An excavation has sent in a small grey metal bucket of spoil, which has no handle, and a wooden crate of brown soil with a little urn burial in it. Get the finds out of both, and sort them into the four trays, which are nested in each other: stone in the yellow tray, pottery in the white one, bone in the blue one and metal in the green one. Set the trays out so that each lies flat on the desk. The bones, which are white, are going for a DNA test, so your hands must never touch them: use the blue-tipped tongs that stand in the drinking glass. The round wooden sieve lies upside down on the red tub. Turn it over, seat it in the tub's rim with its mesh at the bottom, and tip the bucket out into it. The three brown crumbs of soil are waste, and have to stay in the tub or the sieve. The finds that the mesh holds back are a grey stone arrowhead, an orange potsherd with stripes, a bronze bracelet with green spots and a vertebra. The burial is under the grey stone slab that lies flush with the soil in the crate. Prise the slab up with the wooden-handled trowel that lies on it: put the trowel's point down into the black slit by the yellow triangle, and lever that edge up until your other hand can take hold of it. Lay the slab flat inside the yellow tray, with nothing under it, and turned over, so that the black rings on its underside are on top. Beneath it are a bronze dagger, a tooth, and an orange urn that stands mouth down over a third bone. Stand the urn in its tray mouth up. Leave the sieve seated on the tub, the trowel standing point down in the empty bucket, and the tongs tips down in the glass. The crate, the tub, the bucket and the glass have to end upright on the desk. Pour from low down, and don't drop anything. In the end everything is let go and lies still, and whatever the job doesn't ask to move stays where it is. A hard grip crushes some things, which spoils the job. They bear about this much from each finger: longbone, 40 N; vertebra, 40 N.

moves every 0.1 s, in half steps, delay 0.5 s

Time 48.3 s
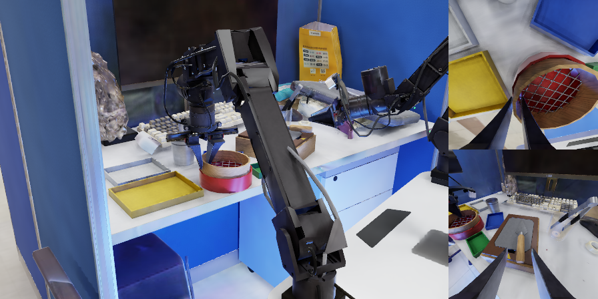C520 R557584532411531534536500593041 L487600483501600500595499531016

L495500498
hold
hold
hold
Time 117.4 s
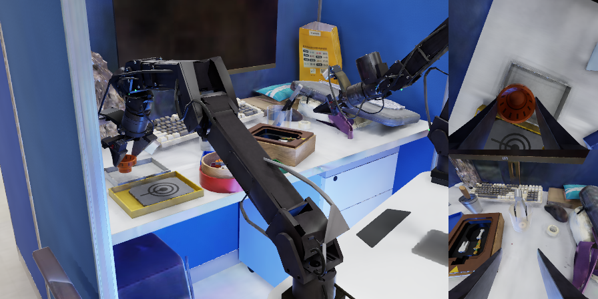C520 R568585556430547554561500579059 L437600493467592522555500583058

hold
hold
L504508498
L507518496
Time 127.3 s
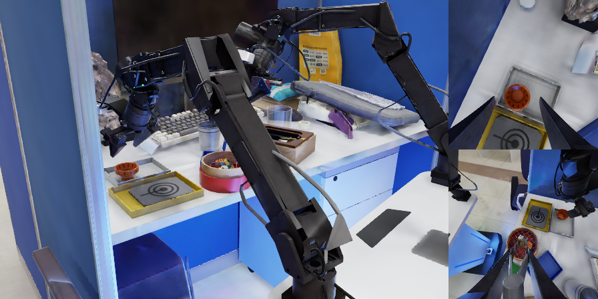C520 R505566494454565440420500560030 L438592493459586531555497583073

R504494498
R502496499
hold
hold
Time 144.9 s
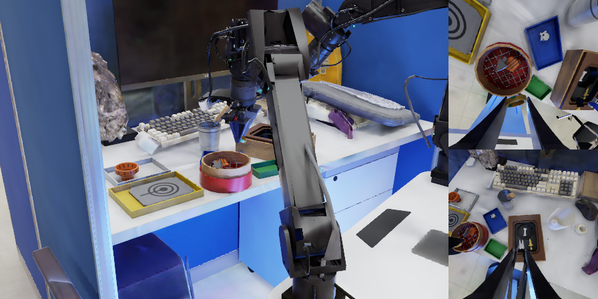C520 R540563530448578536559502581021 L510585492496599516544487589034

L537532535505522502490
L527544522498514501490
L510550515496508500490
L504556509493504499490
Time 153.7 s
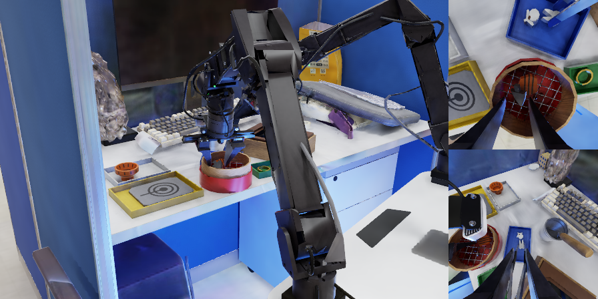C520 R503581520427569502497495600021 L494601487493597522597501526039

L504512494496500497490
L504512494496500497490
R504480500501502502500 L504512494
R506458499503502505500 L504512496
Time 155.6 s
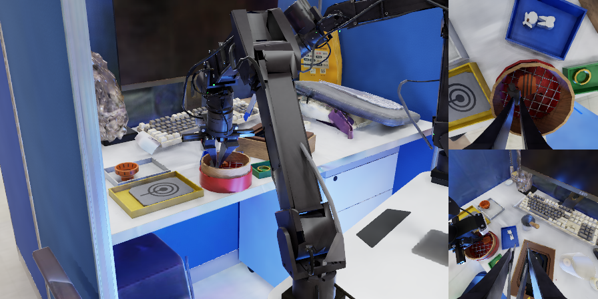C520 R520557528426564523527497596029 L494600488493597522597501525011

R529532526491524487500 L513466503
R520518517496516491500 L508468507
R510514511497510495500 L505468506505500502490
R504514509497506495500 L504468503507500501490
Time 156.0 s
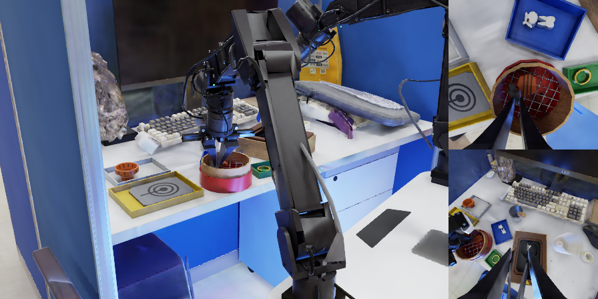C520 R528560534438572532546500589029 L494600488494597522597501524011

R504516509499506494500 L502464504508500503490
R504514507499504494500 L502468504508498503490
R504512507500504496500 L502470504505498502490
R505512506500504496500 L500470504505500502490
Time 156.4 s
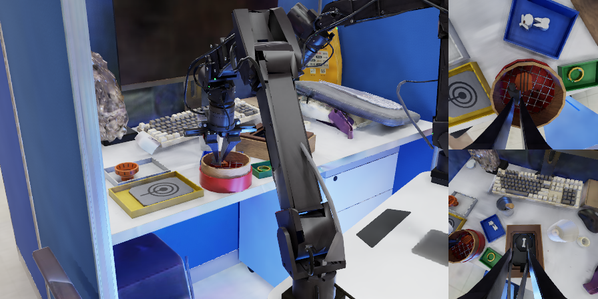C520 R532565537447578534556501583029 L496597488494598520597501524011

R505512506500504496500 L500468504508500503490
R504512504500504496500 L499472503508500503490
R504510504500504496500 L500478504505500502490
R504506504 L498484505
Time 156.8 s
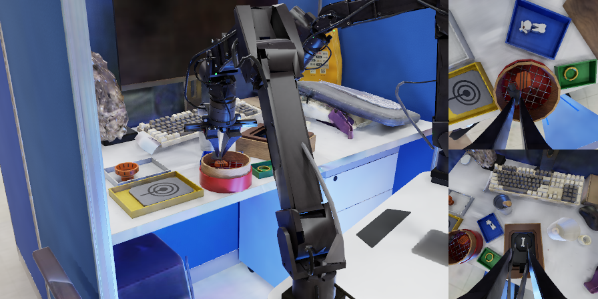C520 R532567538450579534557501582029 L496594488494597523597501524011

R504504504 L500486504
R504502504 L500488504
R504502504 L500488504
R504500503 L499490503
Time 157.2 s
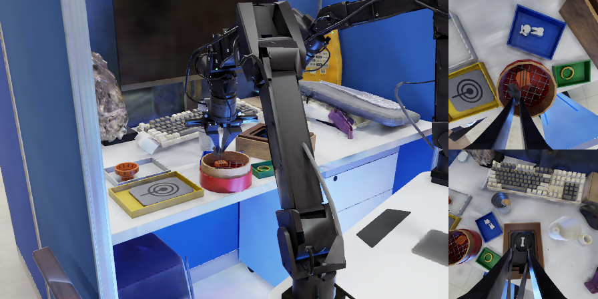C520 R532569538451580534557501582029 L496591488493597524597501524011

L501492502
L500494500
L500496500
hold
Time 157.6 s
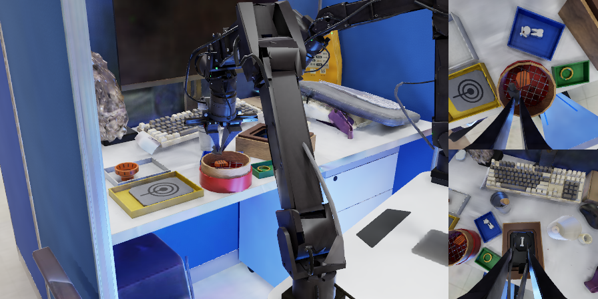C520 R532570539452581534558500582029 L496590488493597525597501524011

hold
hold
L491486495504498503490
L482470491505498506490
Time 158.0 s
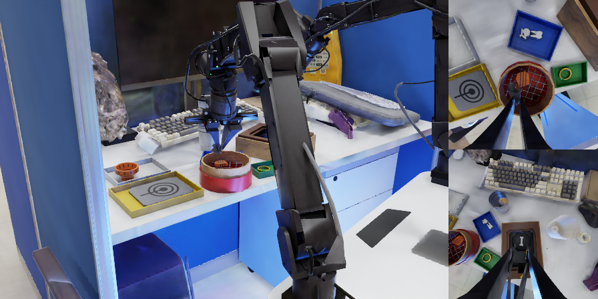C520 R532570539452581535558500581029 L496590488493596526597501524011

L458482478500494509490
L439504468492492511490
L429520461488492512490
L431522460487494513490
L432522462486494512490
L433520464487494511490
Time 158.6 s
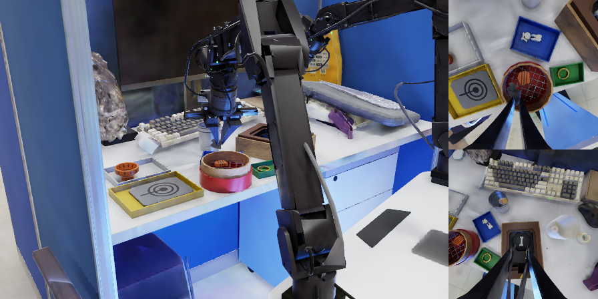C520 R532569539452581535558500581029 L495586488491595528597502525011

L432524462486494512490
L431526460486494512490
L432526462486494512490
R496512502 L430526463486492512490
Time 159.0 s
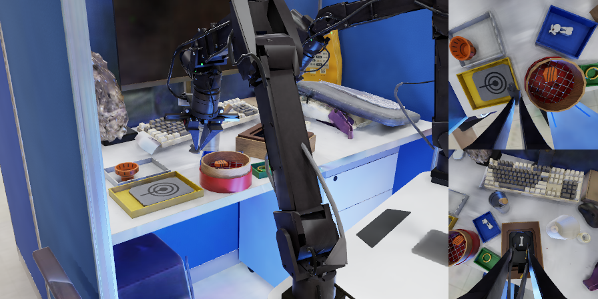C520 R532569539452581535558500581029 L482587481482596522595511530011

R492522506496500497500 L429524464487492513490
R488530508 L429522464487494513490
R487534509496500497500 L431524465487494513490
R484534508497500499500 L431528465486494512490
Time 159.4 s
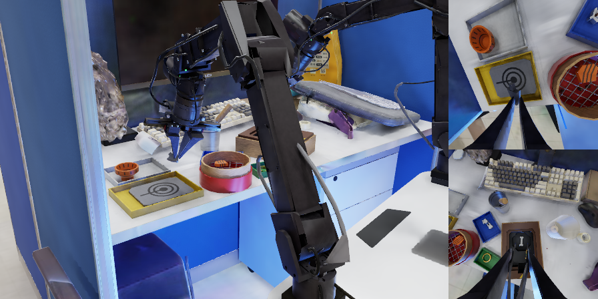C520 R532569539452581535558500581029 L470590474475596514592520533011

R484536508496500497500 L434528466487494511490
R487524506 L455538477487496506491
R492516502 L475550490489498501491
R494504501499498503471 L488538495492500497490
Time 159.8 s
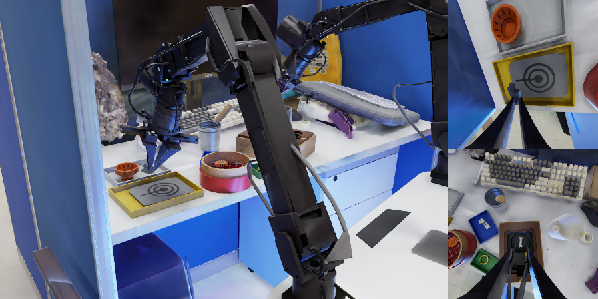C520 R532574540455582534559499581029 L457594466467594504589529536011

R497504499498498501471 L496518500
R499504498500500500483 L496504500
R500504500500500500483 L498506496
R499504498500500500483 L498508496
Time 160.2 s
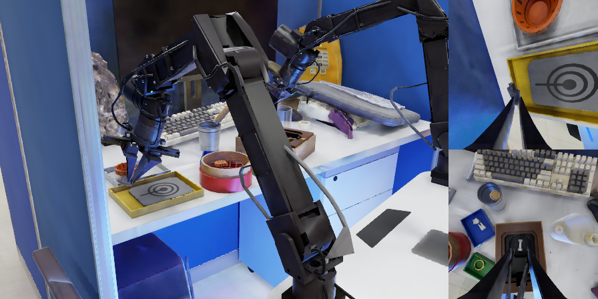C520 R530580542457584533559499581029 L447599461463593496586536537010

R503488496501498502490 L498508496
R506470495503498505490 L499506498
R511452495503500510490 L500504500
R509446496504500512490
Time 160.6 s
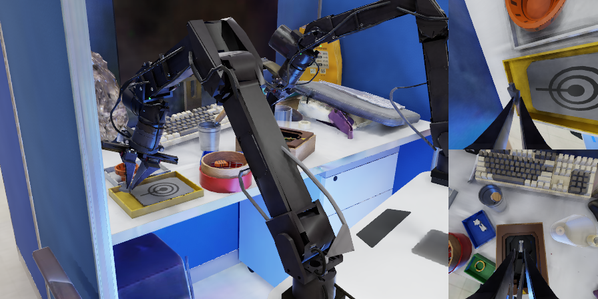C520 R529580542456583533559500581018 L446602461463593494586536536010

R509454496504500509490
R508466494504500507490
R508472494
R504476496502498504490
R504478496502498504490
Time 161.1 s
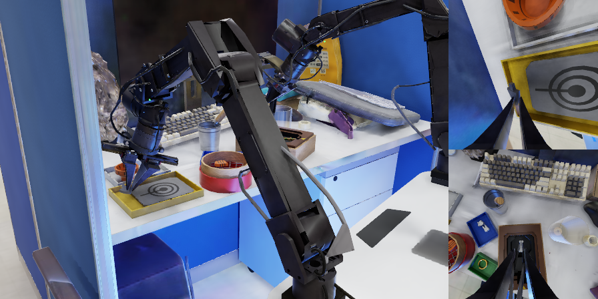C520 R530574541453581534559500581018 L446603461464593494586536535010

R503476496
R504474498503500505490
R504476498
R504478498503500505490
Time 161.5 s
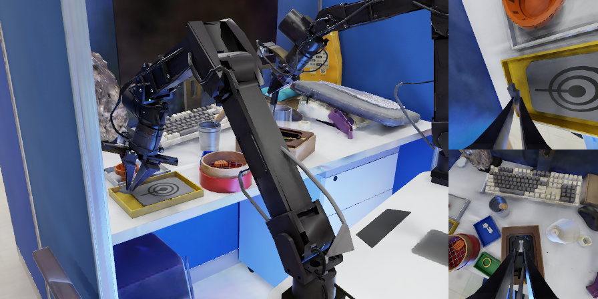C520 R531569541450579536559501581018 L446603461464593494586536535010

R503486496
R501490497
R499494498
R499494498
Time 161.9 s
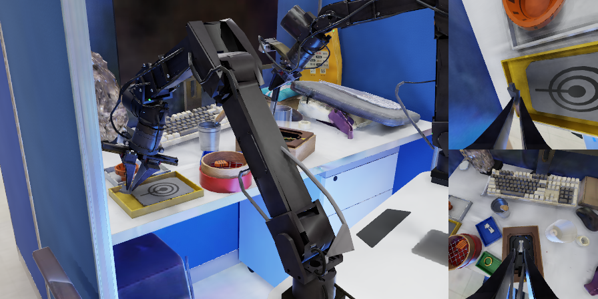C520 R531566541448578536559502581018 L446603461464593494586536535010

R499492498
R499492498
R498494501
hold
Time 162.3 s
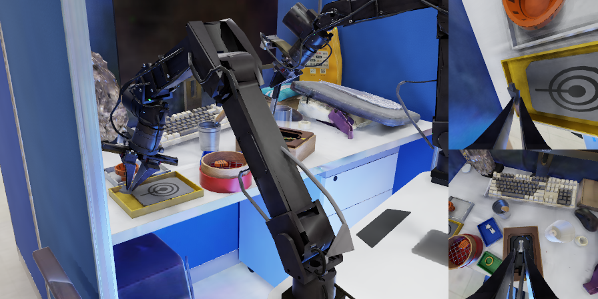C520 R532564540447577537559502581018 L446603461464593494586536535010

hold
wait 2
L501512497500498500491
L502522495501496502491
L500524496
